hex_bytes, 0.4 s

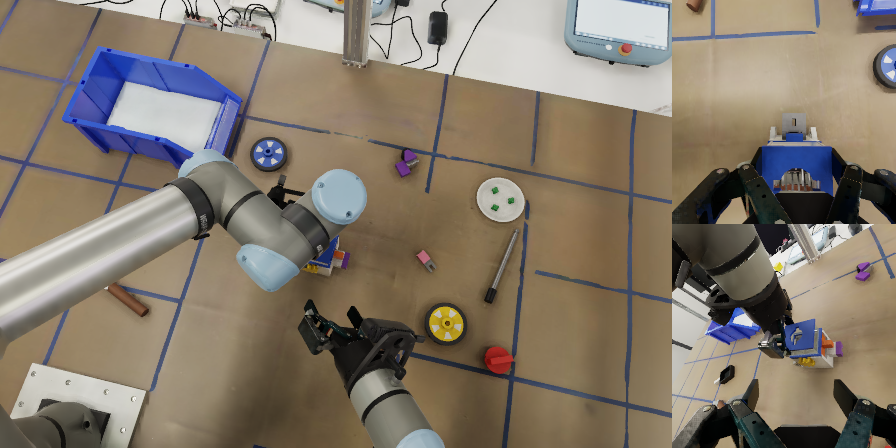R -10 758 96, -37 59 72, 82 57 -4, 86. L -71 853 244, -25 96 7, 26 0 97, 75. Camera 972, 0 95 31, 100 0 0

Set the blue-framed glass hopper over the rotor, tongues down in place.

8008008008008008000347F87FF81C800800800725
